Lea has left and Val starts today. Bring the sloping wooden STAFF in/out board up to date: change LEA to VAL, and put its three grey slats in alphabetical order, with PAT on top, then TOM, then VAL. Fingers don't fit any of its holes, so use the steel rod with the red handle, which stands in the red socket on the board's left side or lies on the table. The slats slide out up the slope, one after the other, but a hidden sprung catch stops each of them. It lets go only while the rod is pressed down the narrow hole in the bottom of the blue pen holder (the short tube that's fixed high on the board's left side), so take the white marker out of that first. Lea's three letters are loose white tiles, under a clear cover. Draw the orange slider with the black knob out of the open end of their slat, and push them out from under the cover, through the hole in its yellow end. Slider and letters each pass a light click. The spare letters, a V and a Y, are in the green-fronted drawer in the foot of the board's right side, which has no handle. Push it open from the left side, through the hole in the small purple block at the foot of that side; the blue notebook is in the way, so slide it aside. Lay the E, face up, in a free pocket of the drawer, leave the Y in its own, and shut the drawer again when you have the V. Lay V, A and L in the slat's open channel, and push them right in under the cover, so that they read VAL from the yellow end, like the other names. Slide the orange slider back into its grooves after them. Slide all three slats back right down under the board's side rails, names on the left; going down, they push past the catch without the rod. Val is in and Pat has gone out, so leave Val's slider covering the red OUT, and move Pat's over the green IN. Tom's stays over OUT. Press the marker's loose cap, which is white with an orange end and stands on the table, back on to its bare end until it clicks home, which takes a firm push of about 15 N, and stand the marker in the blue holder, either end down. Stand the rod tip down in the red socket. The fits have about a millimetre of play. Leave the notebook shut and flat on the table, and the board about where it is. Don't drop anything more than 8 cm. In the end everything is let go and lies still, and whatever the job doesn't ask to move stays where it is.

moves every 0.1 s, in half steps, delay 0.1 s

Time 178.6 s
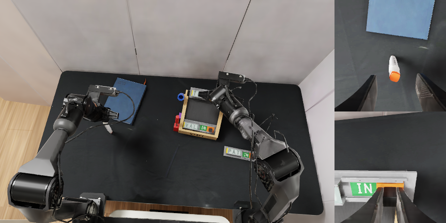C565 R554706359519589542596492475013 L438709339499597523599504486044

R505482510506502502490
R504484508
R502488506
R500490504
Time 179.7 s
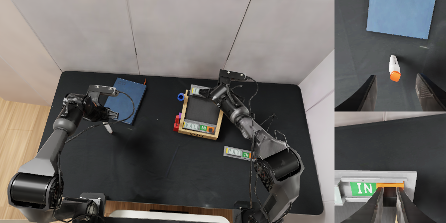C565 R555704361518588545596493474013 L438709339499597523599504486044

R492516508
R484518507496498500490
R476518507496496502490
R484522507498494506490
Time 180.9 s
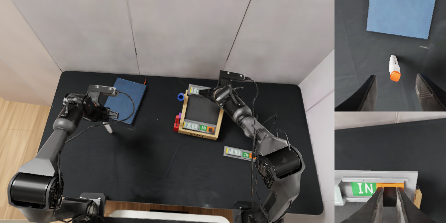C565 R554710363509587548598501480014 L438709339499597523599504486044

R505512490
R506508492
R506508492
R506508492
R506508492
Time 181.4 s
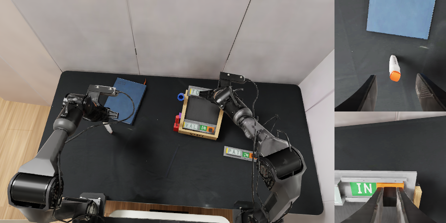C565 R554710363508587548598501481014 L438709339499597523599504486044

R506508494
R504508494
R506506496
R506506496
R504506496
R504506496
R504504496
R504504496
R502504498
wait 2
R502502498498500500515 L500528502500500500494
R502502498498500500515 L498556504502500500494
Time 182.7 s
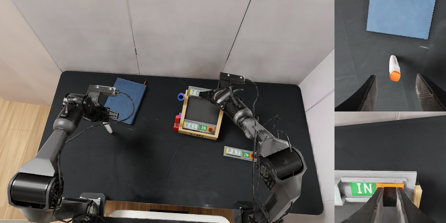C565 R554711363508588548598501481016 L438710339499597522599504486041

R500484508500500500511 L498574502
R491460522 L498578502
R474452541502494500540 L500548504
R457454556502492500540 L500524504
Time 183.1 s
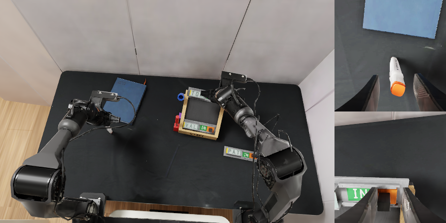C565 R555706365511588546598499479051 L438721339499597522599504486038

R433476562500482492526 L500506504
R421494560499472486507
R432508538499476490500
R453514516502484496500 L500504500
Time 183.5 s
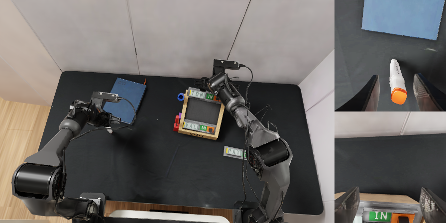C565 R547705373511588546599494488067 L438721340499597523599504486038

R472516497502494500500
R477516487500496502500
R475518481
R473512481504496504500
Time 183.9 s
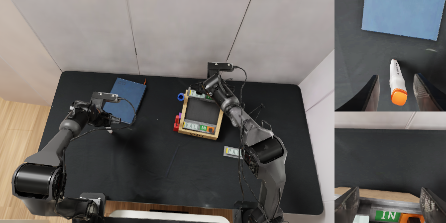C565 R547710370512589543599492488067 L438722340499597523599504486038

R473514477504496504500
R470522471
R468530464498494502500
R468534462498494502500
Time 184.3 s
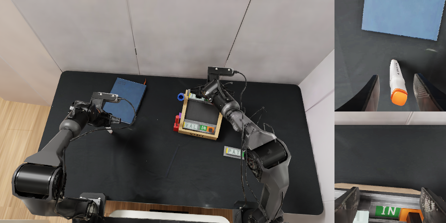C565 R546712366512589543599493488067 L438722340499597523599504486038

R468530466502494502500
R470526469504494504500
R472526471506496504500
R473526473506496504500
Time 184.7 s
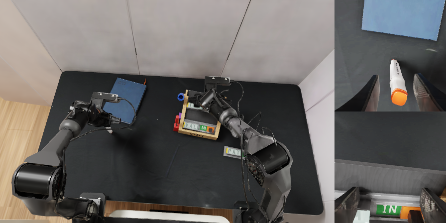C565 R544717359512590543599492488067 L438722340499597523599504486038

R468526468506494504500
R464526464508492504500
R464524468508492504500
R467520476506492504500
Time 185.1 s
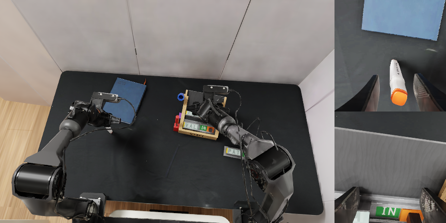C565 R543723352513589544599491489067 L438722340499597523599504486038

R470502492508494506500
R472502493504492504500
R472502495502492504500
R474500499502492504500
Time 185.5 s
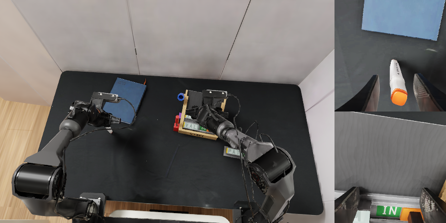C565 R542723351513588546599492488067 L438722340499597523599504486038

R476500499502492504500
R474500499502492504500
R478500499502494504500
R486502499
